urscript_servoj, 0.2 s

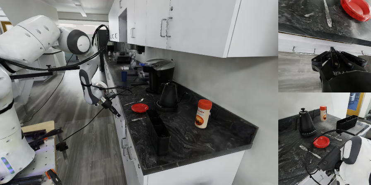R joints 26 55 10 -101 -93 139 -57, 568 305 136, 56 -29 -77, -22 -96 19, 0. Camera 202 -582 710, 49 79 -37, 85 -53 2
servoj([0.4509, 0.9686, 0.1805, -1.7621, -1.6192, 2.4306, -0.9925])
rq_move(255)

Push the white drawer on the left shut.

servoj([0.4601, 1.0449, 0.1618, -1.6383, -1.6121, 2.4115, -1.0484])
